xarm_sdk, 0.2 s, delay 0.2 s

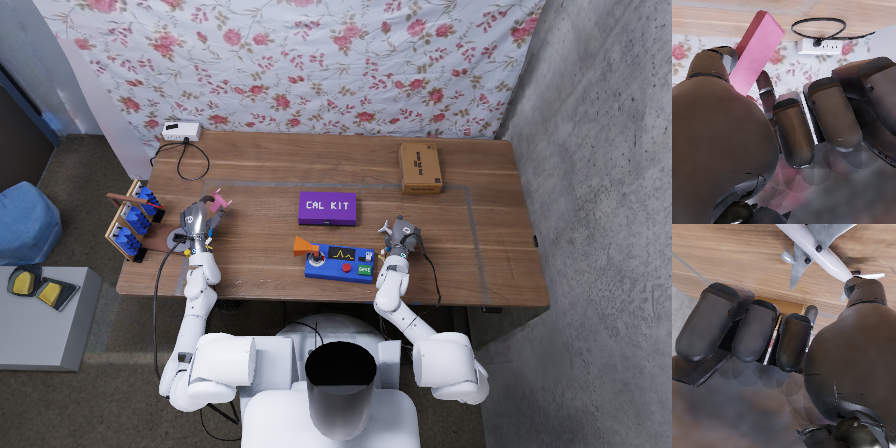R 524 -212 70, 37 -6 -93, -71 62 -32, 38, tips -60 -140 229, -58 -188 232, -21 -142 134, -1 -145 130, 17 -145 120. L 602 406 100, 68 -12 -72, 58 69 43, 23, tips -75 151 214, -76 186 216, -35 150 115, -16 152 116, 7 158 114. Camera -142 16 1306, 49 -2 -87, 0 -100 2
right.set_servo_cartesian([523.6, -211.8, 70.3, -160.9, 10.7, -127.6])
right.set_gripper_position(339)
right.move_thumb(-60.1, -140.4, 229.4)
right.move_index(-58.5, -187.7, 231.7)
right.move_middle(-20.5, -141.6, 133.7)
right.move_ring(-0.7, -144.7, 129.9)
right.move_little(17.2, -145.4, 119.6)
left.set_servo_cartesian([602.2, 406.2, 99.7, 149.3, 32.9, 122.3])
left.set_gripper_position(206)
left.move_thumb(-74.6, 150.9, 214.4)
left.move_index(-75.8, 186.2, 216.0)
left.move_middle(-35.4, 149.9, 115.0)
left.move_ring(-15.6, 151.7, 115.9)
left.move_little(7.4, 157.6, 113.5)

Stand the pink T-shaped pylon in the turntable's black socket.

right.set_servo_cartesian([522.3, -214.9, 68.2, -161.2, 10.7, -127.9])
right.set_gripper_position(332)
right.move_thumb(-60.0, -140.6, 229.3)
right.move_index(-58.4, -187.6, 231.7)
right.move_middle(-20.6, -141.7, 133.6)
right.move_ring(-0.7, -144.8, 129.9)
right.move_little(17.2, -145.5, 119.5)
left.set_servo_cartesian([581.3, 457.1, 98.4, 151.1, 44.4, 129.3])
left.set_gripper_position(0)
left.move_thumb(-74.6, 150.8, 214.4)
left.move_little(7.3, 157.7, 113.4)
